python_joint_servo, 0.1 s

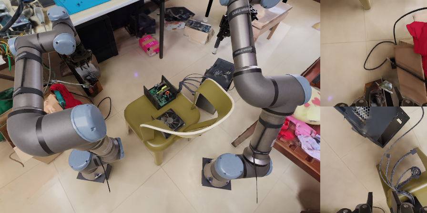R joints -77 -116 -38 -117 107 87, 636 -333 656, -6 29 -96, -98 -19 0, 30. L joints -63 -83 -93 -90 92 163, 470 423 551, 6 6 -100, -63 77 1, 36. Camera -187 -35 1225, 52 2 -85, 5 -100 1
right.servo_j([-1.340, -2.023, -0.662, -2.041, 1.868, 1.512])
right.gripper.move(0.030)
left.servo_j([-1.092, -1.446, -1.623, -1.568, 1.605, 2.840])
left.gripper.move(0.036)

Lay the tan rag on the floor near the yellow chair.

left.servo_j([-0.813, -1.341, -1.721, -1.560, 1.570, 3.124])
